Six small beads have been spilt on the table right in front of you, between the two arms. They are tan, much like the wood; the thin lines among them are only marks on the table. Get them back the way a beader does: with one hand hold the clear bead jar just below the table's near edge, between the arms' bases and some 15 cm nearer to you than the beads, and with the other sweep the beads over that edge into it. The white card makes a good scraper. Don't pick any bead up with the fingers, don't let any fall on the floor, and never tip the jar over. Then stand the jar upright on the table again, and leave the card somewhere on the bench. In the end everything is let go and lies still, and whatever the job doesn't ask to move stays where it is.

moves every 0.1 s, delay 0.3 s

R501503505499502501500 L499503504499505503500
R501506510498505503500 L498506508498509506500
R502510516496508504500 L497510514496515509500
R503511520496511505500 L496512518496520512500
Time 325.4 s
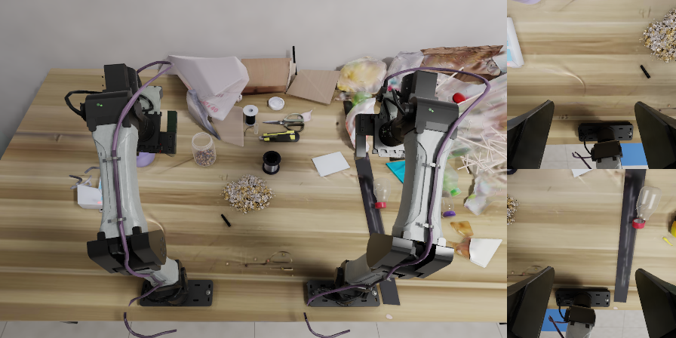C558 R579657359499588548600502497087 L440657362502588547600500496087

R503511523496513506500 L496512520496523514500
R503510524497515506500 L496509521498524516500
R504511524496516506500 L496507521498525516500
R504513524496517506500 L496507522498526516500
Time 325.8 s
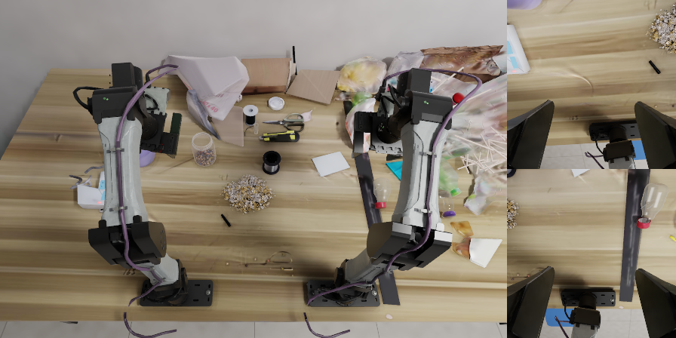C558 R579661363498590543599506492087 L439662366502591542599505484087

R505514524495517506500 L496508523497526515500
R505515523495517505500 L497508523497526515500
R505516523495518505500 L498508524497526515500
R506518522495518505500 L499507523497526515500
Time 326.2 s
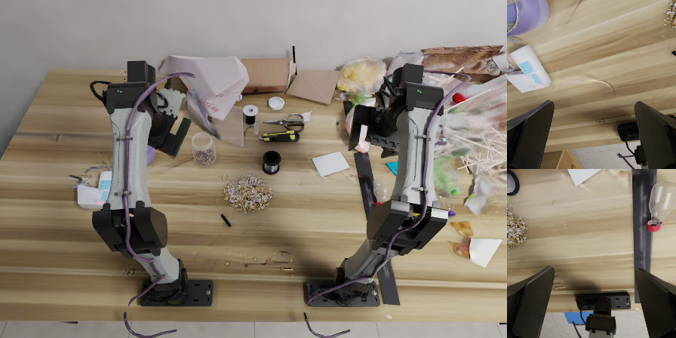C558 R580667371497593538597512479087 L439666371500593538591516461087

R506519522495518505500 L500507523497526515500
R506520522495518504500 L500508523497526515500
R506521522494518504500 L501508523496527515500
R506522521494518503500 L502509524496527514500
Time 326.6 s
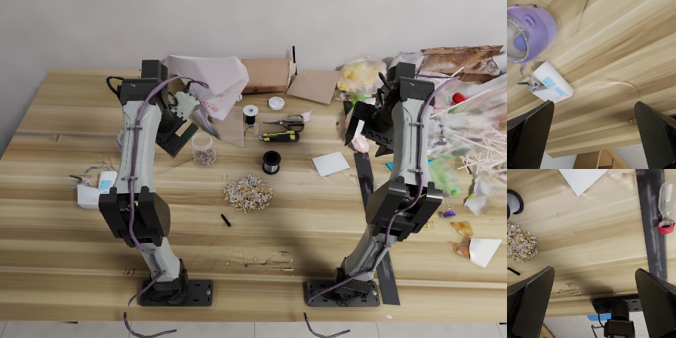C558 R581674379497595532591516463087 L440671378497594533574525437087

R507523521494519503500 L503509524495527514500
R507525519493519503500 L504510523495526514500
R507526519493519503500 L505510522495526514500
R507527518493519503500 L506510522495527514500
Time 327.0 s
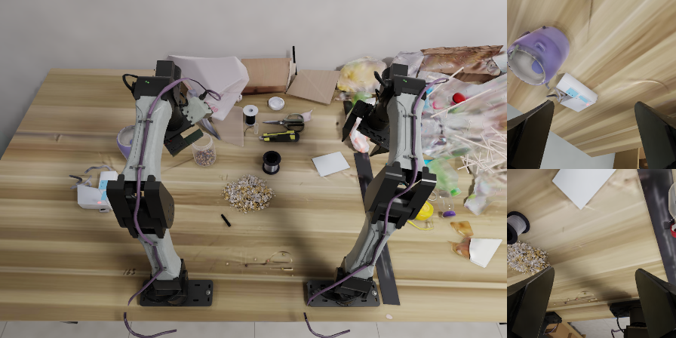C558 R582682385497597526584517449087 L441676384493595529553528420087

R506528517493518503500 L506510522495527513500
R506528516493518502500 L507510522495527513500
R506530516492518502500 L508511522494527513500
R507531514492519502500 L509512522494527513500
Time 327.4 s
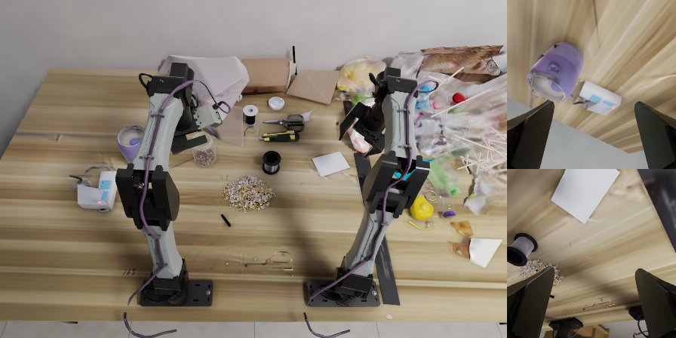C558 R582690391497598521576516437087 L444680389490596526532528410087

R507533513492519501500 L510512521493527513500
R507533511491519501500 L511513520493527513500
R507534511492519501500 L512513519493527514500
R506535511492519501500 L512514519493527514500
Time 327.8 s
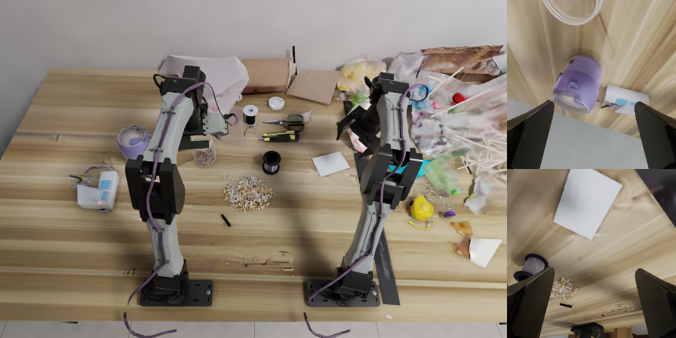C558 R583701397496599515563514424087 L447686396486596524503524403087

R506535508491519501500 L513514518492526513500
R506533507491517500500 L512514517492524512500
R506525505493514500500 L509510513494520510500
R506521501493512499500 L508508510494518510500
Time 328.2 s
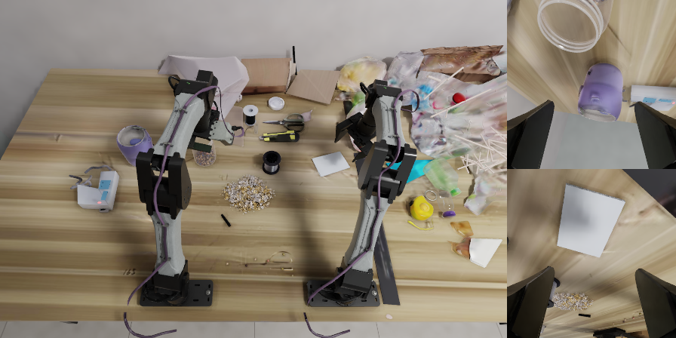C558 R584710401496599510552510415087 L451691400482596522480518404087

R505517500494511499500 L507507508495516509500
R505517499494510499500 L507509507494515508500
R505517498494509499500 L506509506494513508500
R505516497494508499500 L505507505495511507500
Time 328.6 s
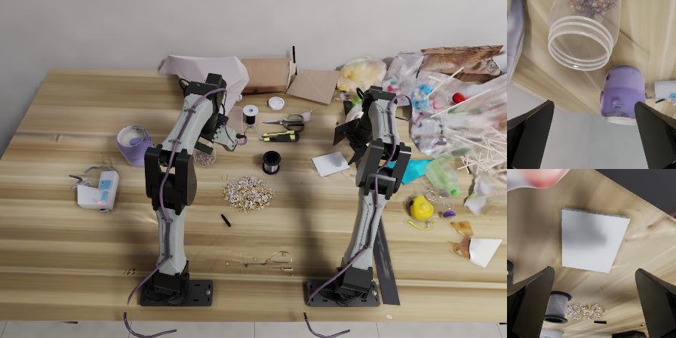C558 R584718404496600506541507409087 L455695405478595522460512409087

R505514497494507499500 L505506505496510507500
R505513497494507499500 L505505505496510506500
R505513497494506499500 L505505504496510506500
R505513494494506499500 L504505504496509506500
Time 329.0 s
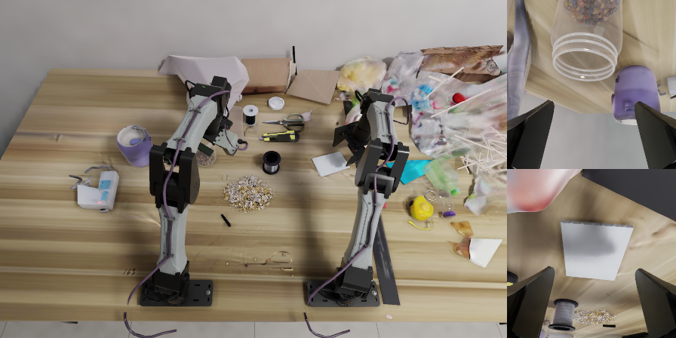C558 R584722405496600504537505407087 L456697406477595521451507413087

R504510493494505500500 L502503502497506505500
R504508492494504500500 L501502501497505504500
R504508491494503500500 L501502500497503504500
R503507491494503500500 L500502500497503504500
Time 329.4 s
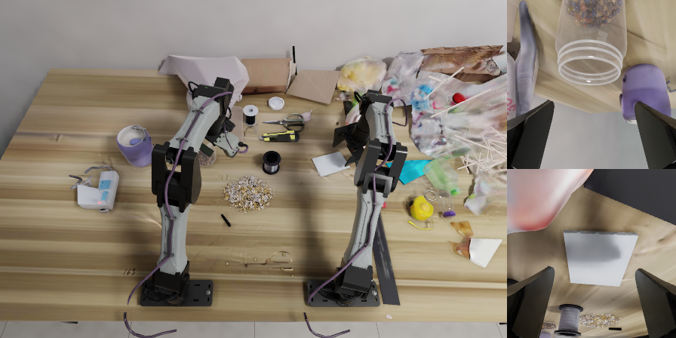C558 R585724406496600504533505406087 L458698407475595521445505416087

R503506491494503499500 L500502500497503503500
R503506491494503499500 L500502498497502503500
R502505491495502500500 L499500496497501502500
R501503491495501500500 L499500496
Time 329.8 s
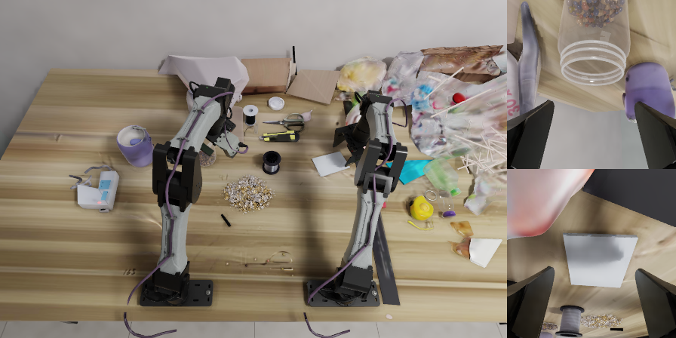C558 R585725406496600503532504405087 L458699408475594522444504417087

R500500492496501500500 L499500495
R499500494 L499501496
R499500497 L499501497
hold
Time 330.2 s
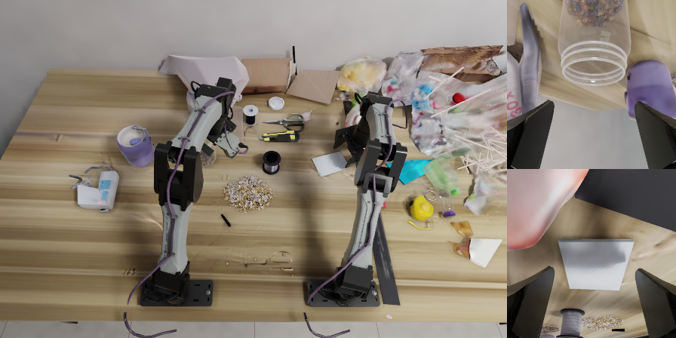C558 R586726405497600501530501405087 L458699408473594521443502418087

hold
hold
hold
R499504504 L502508502
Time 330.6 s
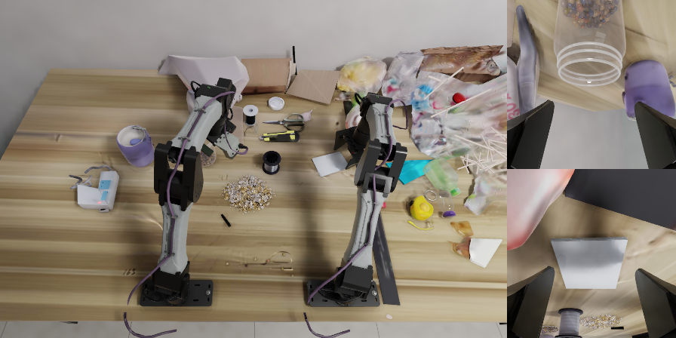C558 R586726404497600498530499405087 L458699408473594519443500418087

R499508506 L503514504
R499509505 L503514504
R498509503 L503517504
R498507503 L503518503
R499506503 L502518503
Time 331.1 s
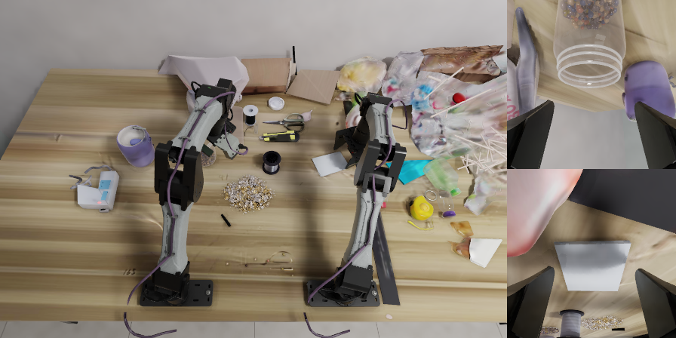C558 R586728405497600498530499405087 L458700408473594519442499418087

R499506503 L502515504
R499508503 L502514504
R499510503 L502514504
R499511503 L501516502
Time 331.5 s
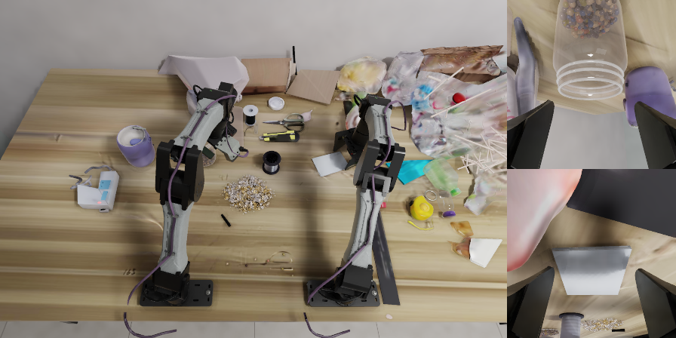C558 R586729405497600497530498405087 L458703408472594518442499418087

R499511504 L501516503
R499510504 L501513503
R499509503 L502508503
R499509503 L502507503
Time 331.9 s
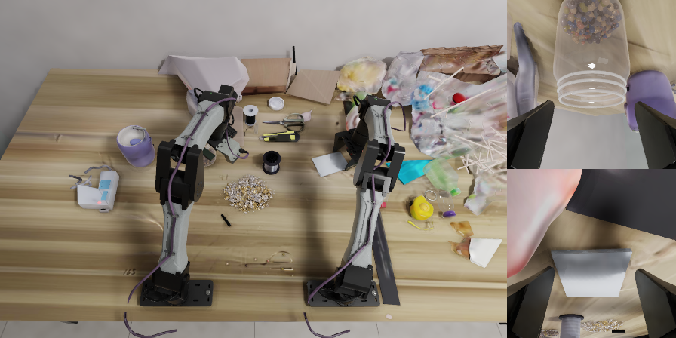C558 R586730405497600497530498405087 L458706408472594518442499418087

R499508503 L501507502
R498508502 L501507501
R499508502 L501507501
R499507502 L501505501
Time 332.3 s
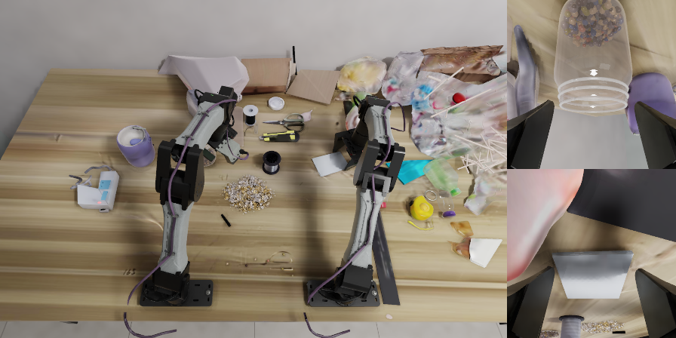C558 R586730405497600498530499405087 L459707408473594519442499418087

R499504500 L501502501
R499503499
R499503498
R499502498
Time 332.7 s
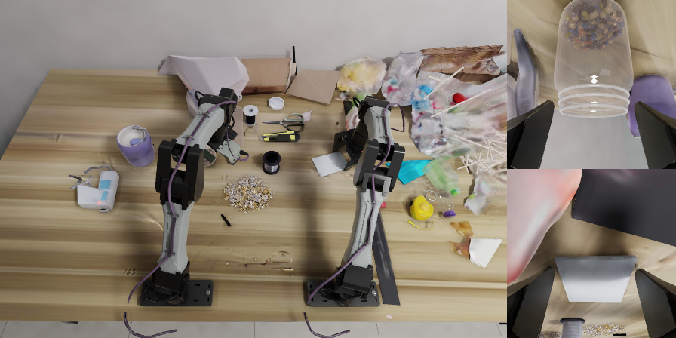C558 R586731406497600499530500405087 L459708408473594519442500418087

R499502497
R499501497
R499501497
R499500497
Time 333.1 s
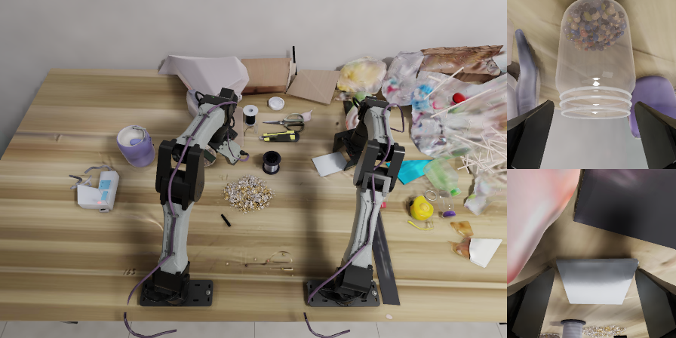C558 R587732406497600500530500405087 L459709409473594519442500418087

R499500497
R499500497499500501473 L500499500500500500463
R499500497499500500473 L500499500500500500463
R499500497499499500483 L500499500500500500477
R499500497499499500485 L500499500500500500485
R499500497499500500485 L500500500500500500485
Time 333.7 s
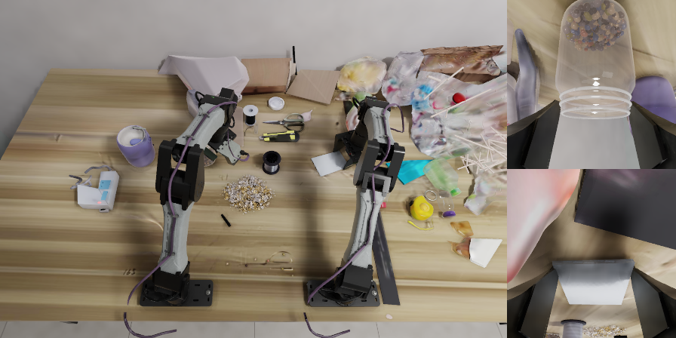C558 R586732406497600500530501404077 L459709409473594519443500418066

R499500497499500500485 L500499500500500500485
R499500497
R499500497
R499494497 L500490500
R499488497 L500481500
R498478496 L502466493500501500490
R497468494499499500490 L505455487
R492467488499497500490 L509463472500503500490
R486471482499495500490 L512470460501504500490
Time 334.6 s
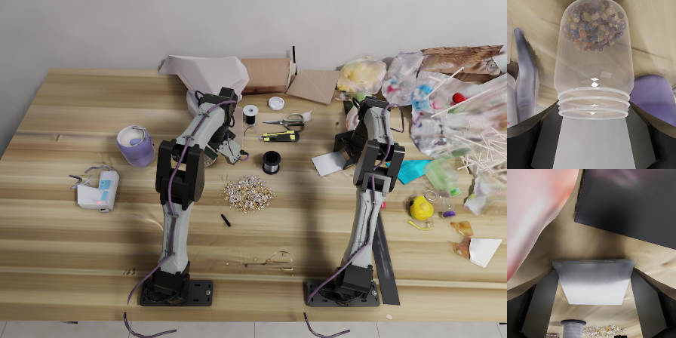C558 R586732406497600499530500404077 L459707408473594519443500418066

R480473475500493500490 L512474452502505499490
R483468485504493500490 L508476465504504499490
R483465491508492499490 L509479472507503498490
R483470493510491499490 L510484472507503498490
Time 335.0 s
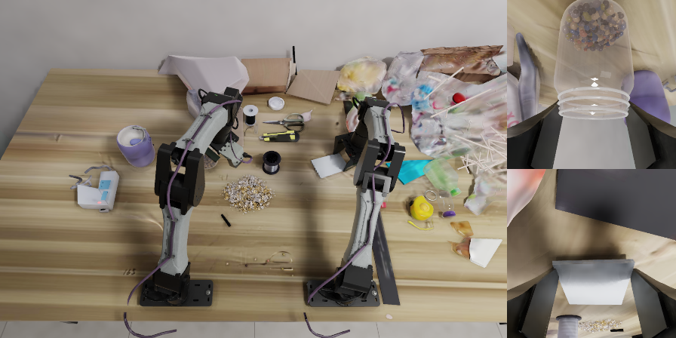C558 R584731399496600491530493405077 L463702397472595515439494421066

R480475485508489499490 L512486464506503498490
R483475492509490499490 L511483474507503498490
R484474495510490499490 L511482475508502497490
R483475493510490499490 L510485473508502497490
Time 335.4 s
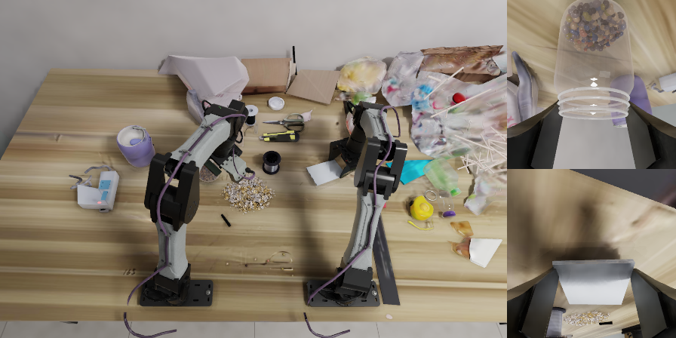C558 R579728393496599490534492406077 L465701387473595516436494424066

R481476486509489499490 L511488464506503498490
R484475491509490499490 L509486473506502498490
R484476493510490500490 L509486473506502498490
R483477491510489500490 L508488470506501498490
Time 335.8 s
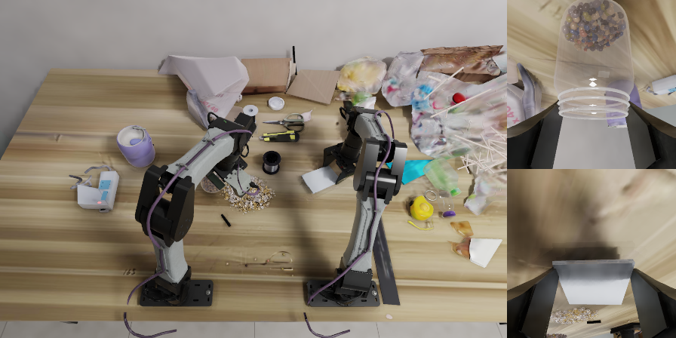C558 R573728386496599490540492409077 L470701376474595518432495427066

R480479485508489500490 L509490461505503499490
R483478491508490500490 L507488471505502498490
R482478492509490500490 L506488471505501498490
R482480490509490500490 L505490467504501499490
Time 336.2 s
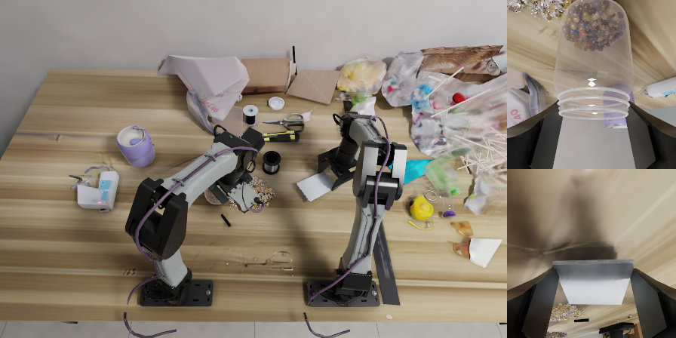C558 R568727380497600491546493412077 L474700365476595520429496430066

R479480483508489500490 L506493458503502500490
R483480490508490500490 L503492466
R484480491508490501490 L501491466502500500490
R483482490508490501490 L500492464502500501490
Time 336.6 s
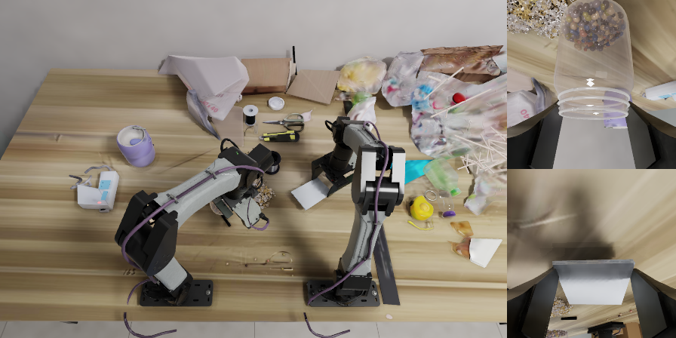C558 R562727373497600491552494415077 L479700355478595524425499434066

R480483483507489501490 L502493456501501501490
R482482488507490501490 L499493465
R482482490508491501490 L498493466501499501490
R482483489508491501490 L499494463501500501490
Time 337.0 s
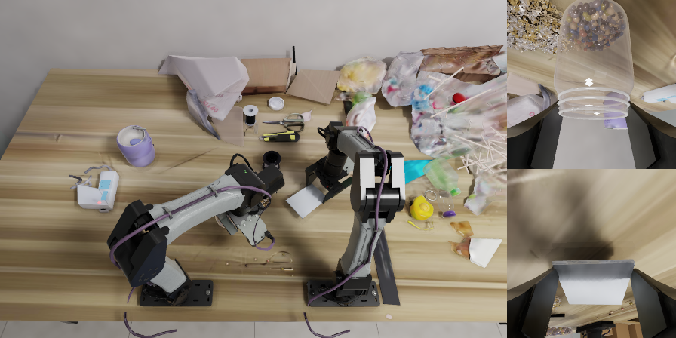C558 R556726366498600491559494419077 L484700342480595526421500439066

R479484483507490501490 L502495456501502501490
R482483488507491501490 L498494465
R482484489507492502490 L496494467500500500490
R482485488506492502490 L498495464500501500490
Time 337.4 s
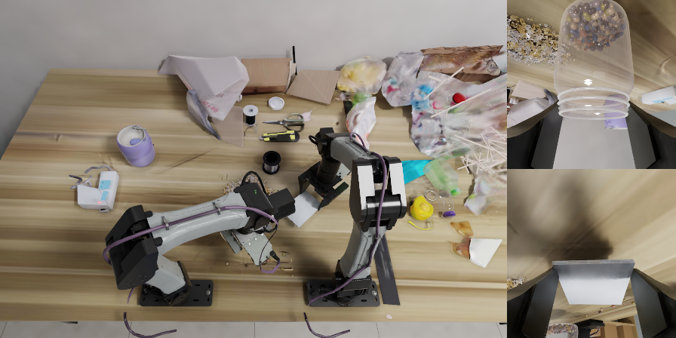C558 R551725359499600492565495424077 L489700330481594527418500443066

R478485483506492502490 L501496457499503500490
R481485488506493502490 L498496465
R480485489506494502490 L497496467498501501490
R478486489506494502490 L499496465498503502490
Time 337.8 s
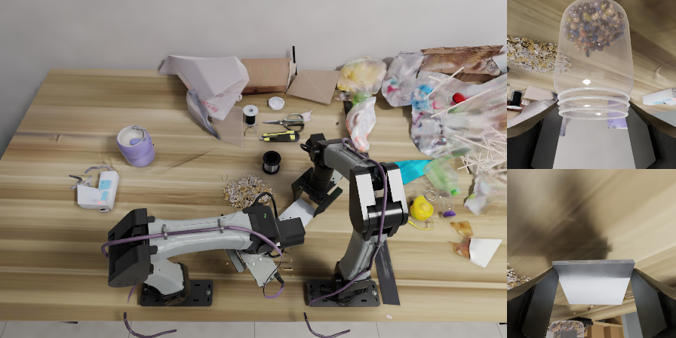C558 R546725354499600492570495429077 L492699321483594529415502447066

R473487485506493502490 L504497459498506502490
R478486489506494502490 L503497468498504502490
R477486491506494503490 L505495469498503501490
R475487492506494503490 L508493467498505500490
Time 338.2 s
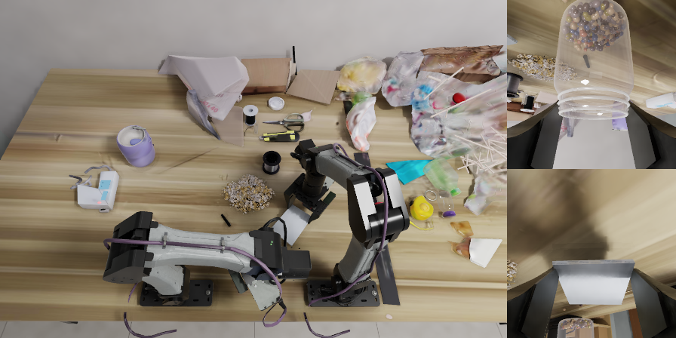C558 R539725346500600492577495436077 L495700307487594530410502456066

R470488489505492503490 L512493460497508500490
R475488492505494503490 L508494469497505501490
R474487495505495503490 L507495470497505501490
R472488496505495503490 L508495468498506501490
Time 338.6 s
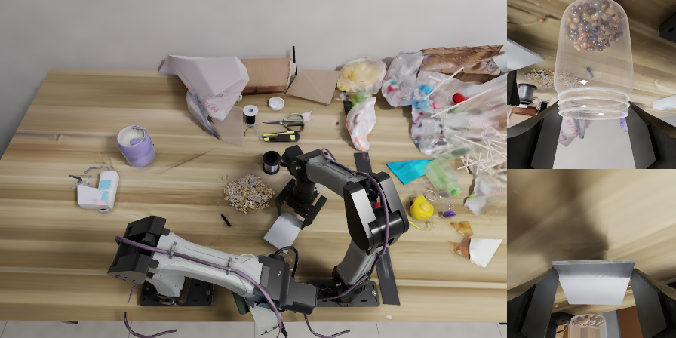C558 R532724342501600493582495443077 L500701296490595531407502464066

R466488494505492504490 L512495461498509501490
R471488498505494504490 L509494469498507502490
R469488502504494504490 L508494470498506502490
R465489505504494504490 L509494468498507502490
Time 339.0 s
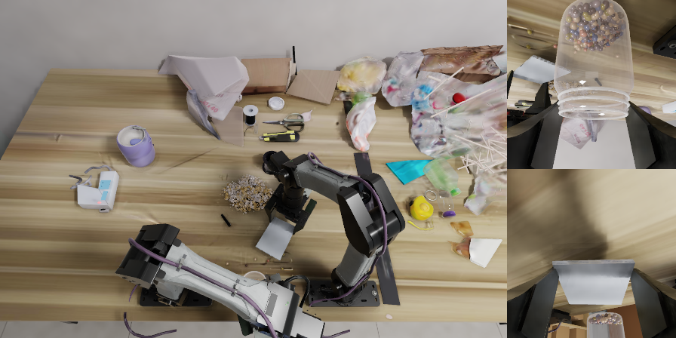C558 R526725338502600493585495448077 L503701287493595531404502472066

R460490503503492504490 L512494462498509502490
R468490502503494503490 L508495470498507502490
R468489501503494503490 L507496471498507502490
R466489501503494503490 L508497470498508502490
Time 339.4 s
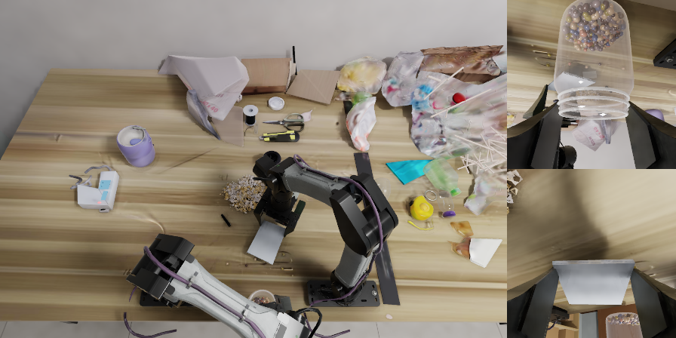C558 R518724336502600495589496455077 L508702276497595530402502482066

R461489499502492503490 L512499462498510502490
R470490499502493503490 L509498471499508502490
R471490498501493502490 L505511481500506503490
R469489497501493502490 L503523488500504502490
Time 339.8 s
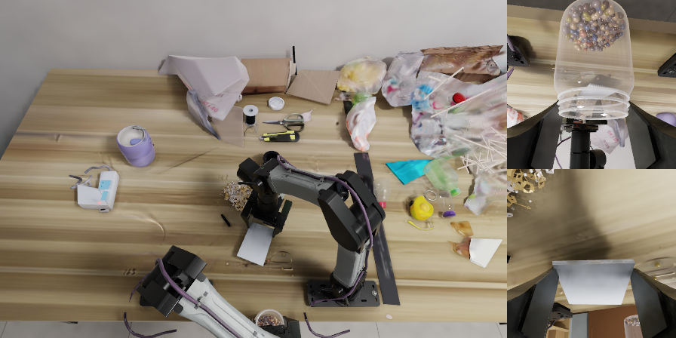C558 R509725335501600496592497462077 L512703265500596529400502491066

R462489496501491502490 L505534488500504502490
R472489495500493502490 L503529490500504501490
R475489494500493501490 L502532494501503501490
R475489493499493500490 L502535497
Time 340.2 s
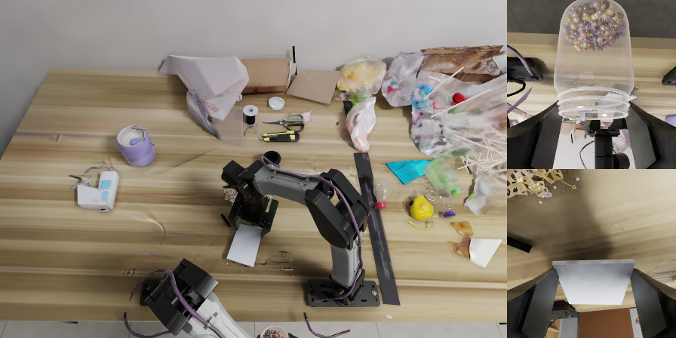C558 R498725335500600497596499470077 L515708257500596529400501498066

R467489493499491500490 L501542500502501500490
R473489492499492501490 L501535500
R475489492499492500490 L503535499
R475489491499491500490 L505536498501501498490
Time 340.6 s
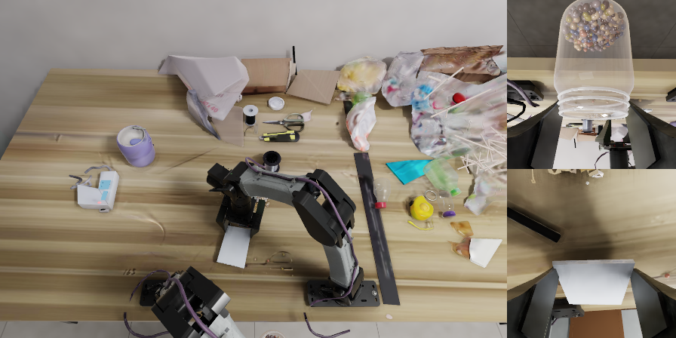C558 R491726334500600497597499476077 L514718256500595530400500499066

R467489491499490500490 L504542500
R475490491499491500490 L502533501503501499490
R476491490499490500490 L502533501
R475492490499489500490 L504534500
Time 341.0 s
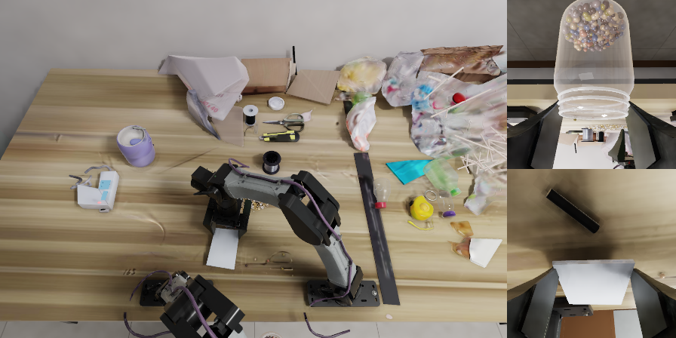C558 R481726333500600498599500483077 L514730256499595531400499500066

R475492492499489500490 L503531501
R480498491499490500490 L501528511
R489502492499492499490 L501520517
R493504494499493499490 L502516520
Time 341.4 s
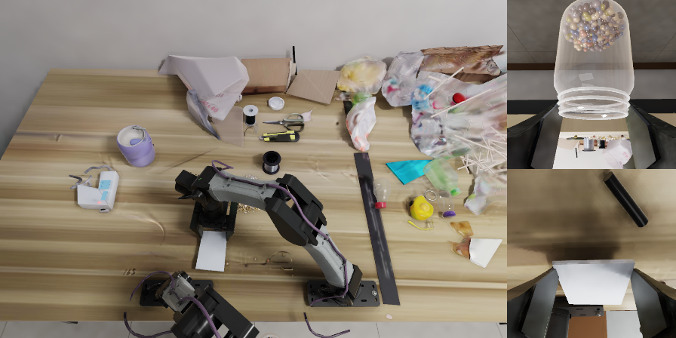C558 R472727331500600498599500490077 L515741256499595533400499500066

R494500496500494500490 L504510517
R494496497500495501490 L506504517
R493493498501495502490 L505501517
R493494499501495502490 L503500518
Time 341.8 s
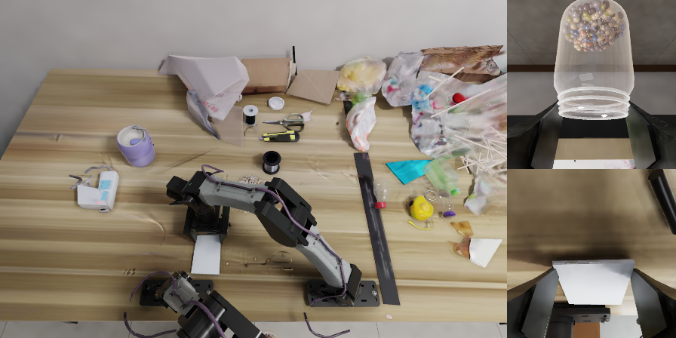C558 R469732329502600496600498494077 L513749259500595533400500499066

R494495499501495502490 L503498518
R494497499501495502490 L504496516
R493498499501495502490 L504494515
R493499499501495502490 L504493515
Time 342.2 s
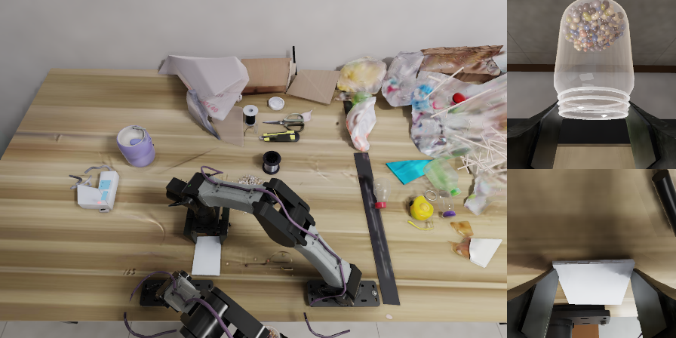C558 R469732329502600496600498494077 L514750263499594533400500499066

R494500499501495502490 L505492513
R493499499501496502490 L506490509
R494499499501496502490 L507489506
R494499499501496502490 L507489504
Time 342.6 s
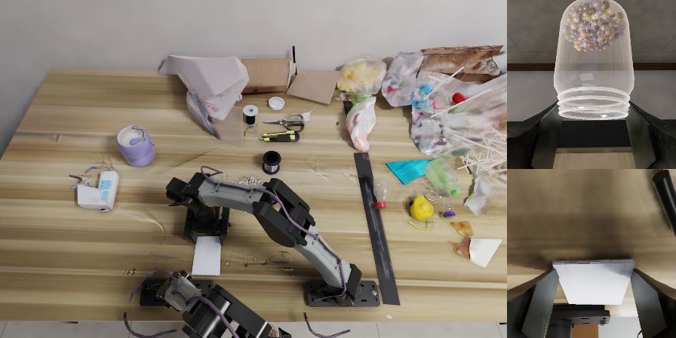C558 R469732329502600496600498495077 L513752266498594534400498499066

R494500499501496502490 L506489504
R494499499501496502490 L506489504
R495499499501497502490 L505490504
R496499499 L503494503
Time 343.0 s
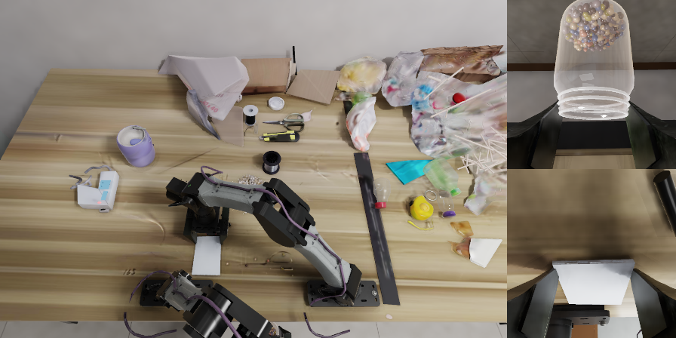C558 R468732329502600497600498496076 L513752266498594534400498499066

R498499500 L499498503
L497500502
L497500502
L498500501
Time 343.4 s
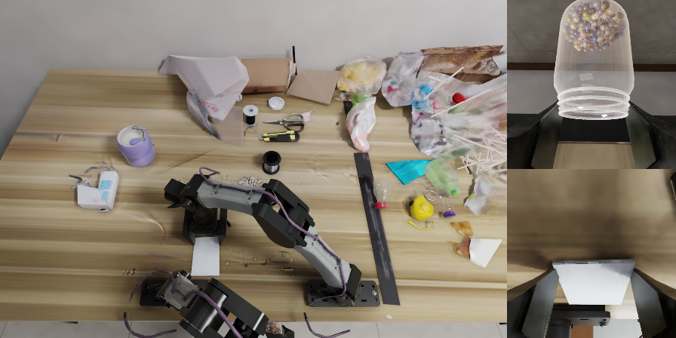C558 R467732329500600498600500499076 L515749267501594533400501501066

L498500501
L498500501
L498500501
hold
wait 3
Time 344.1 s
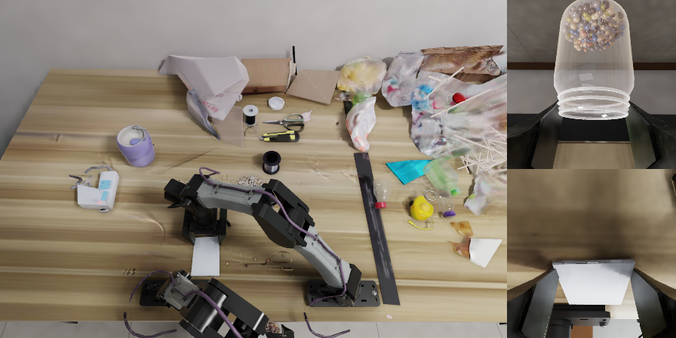C558 R467732329500600498600500499076 L515749267501594533400500501066

hold
R506499501
R512501501
R522502501
R533501502
R542499502
R545500505501500498490
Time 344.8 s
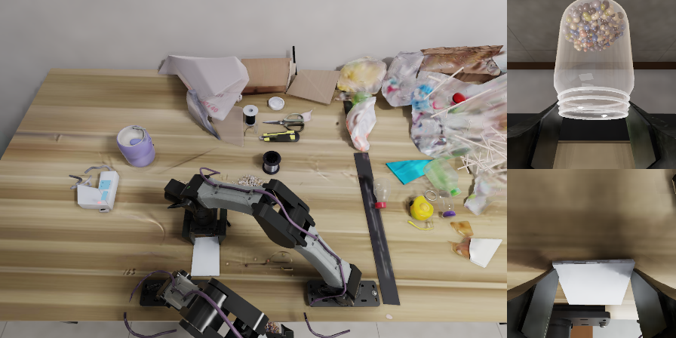C558 R468732329499600498600501499076 L515749267500594534400500501066

R545499506
R545499506
R546499505
R546497506503499499490
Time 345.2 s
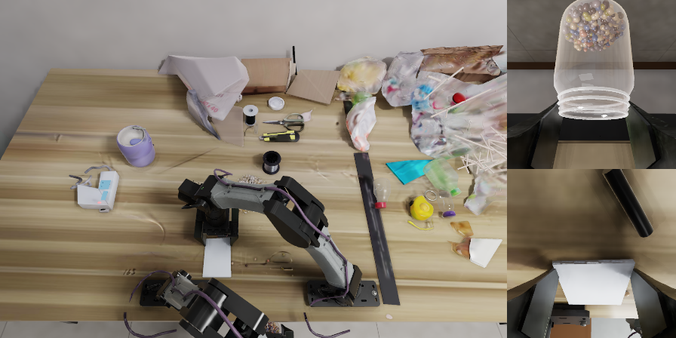C558 R479732328500600497600500499076 L515749267500594534400500501066

R546499505
R546499505
R547499505
R547500505
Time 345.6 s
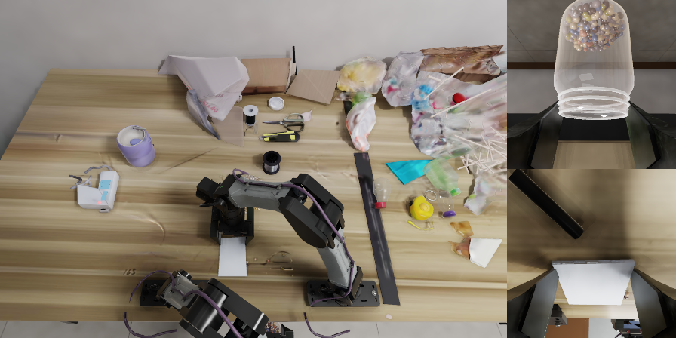C558 R489732329500600498600500498076 L515749267500594534400500501066

R546500504
R546500503503499499490
R544501502503499499490
R543502502503498499490
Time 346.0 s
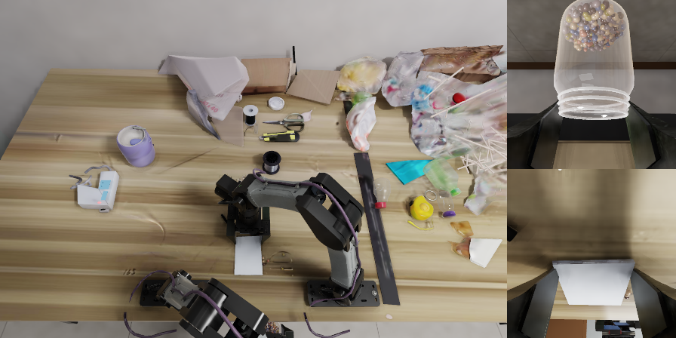C558 R503732330499600498600500498076 L515749267500594534400500501066

R525495506
R510488509
R502486522
R501485535
